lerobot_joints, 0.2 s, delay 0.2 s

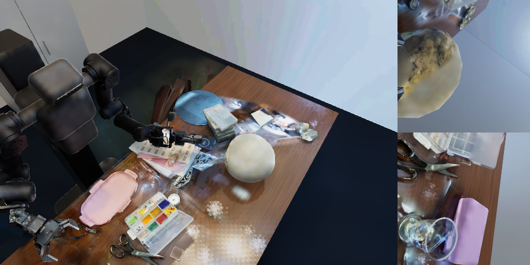R joints 21 -9 -24 -151 14 72 50, 362 -339 179, 79 19 -58, 23 -97 -1, 107. L joints 17 1 -1 -113 33 -12 31, 462 342 171, 85 52 -5, 44 -67 60, 44. Camera 891 -300 1148, -36 53 -77, 82 57 1
{"right_j1.pos": 20.8, "right_j2.pos": -8.6, "right_j3.pos": -24.4, "right_j4.pos": -151.1, "right_j5.pos": 13.8, "right_j6.pos": 72.3, "right_j7.pos": 50.0, "right_grip.pos": 100, "left_j1.pos": 17.2, "left_j2.pos": 1.3, "left_j3.pos": -0.8, "left_j4.pos": -113.4, "left_j5.pos": 33.4, "left_j6.pos": -12.4, "left_j7.pos": 30.5, "left_grip.pos": 42}

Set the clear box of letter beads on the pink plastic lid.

{"right_j1.pos": 20.8, "right_j2.pos": -8.6, "right_j3.pos": -24.4, "right_j4.pos": -151.1, "right_j5.pos": 13.8, "right_j6.pos": 72.3, "right_j7.pos": 50.0, "right_grip.pos": 100, "left_j1.pos": 9.9, "left_j2.pos": 0.9, "left_j3.pos": -3.7, "left_j4.pos": -104.9, "left_j5.pos": 37.9, "left_j6.pos": -27.2, "left_j7.pos": 40.2, "left_grip.pos": 41}
